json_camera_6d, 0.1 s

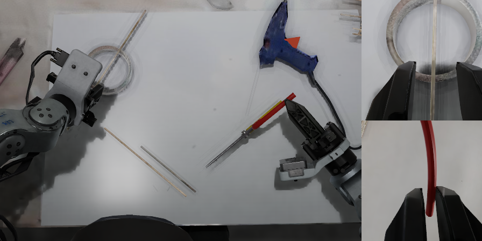R 177 -27 742, -64 -77 7, -18 6 -98, 6. L -151 -64 785, 27 -44 86, 85 52 -1, 26. Camera 846, 7 -13 -99
{"right": {"position": [0.177, -0.027, 0.742], "rotation": [-0.748, 0.639, 0.180, -0.182, 0.062, -0.981], "gripper": 0.006}, "left": {"position": [-0.151, -0.064, 0.785], "rotation": [0.445, -0.733, -0.515, 0.852, 0.523, -0.008], "gripper": 0.026}}

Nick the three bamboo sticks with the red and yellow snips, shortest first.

{"right": {"position": [0.177, -0.027, 0.742], "rotation": [-0.749, 0.638, 0.178, -0.181, 0.061, -0.982], "gripper": 0.000}, "left": {"position": [-0.151, -0.064, 0.789], "rotation": [0.444, -0.733, -0.515, 0.853, 0.522, -0.009], "gripper": 0.018}}
